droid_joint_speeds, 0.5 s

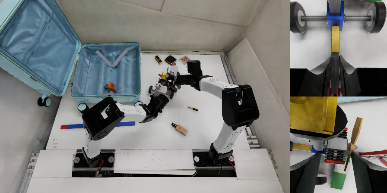R joints 14 107 66 -2 -49 -48, 417 -90 97, 29 85 -45, 95 -22 21, 59. L joints -56 112 58 15 -30 -21, 325 -35 27, 80 -26 -54, -33 -94 -2, 14. Camera -115 39 850, 51 0 -86, -1 -100 -1

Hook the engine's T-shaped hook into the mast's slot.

[0.00, 0.00, 0.00, 0.00, 0.00, 0.01, 0.38, 0.00, 0.00, 0.00, 0.00, 0.00, 0.00, 1.00]
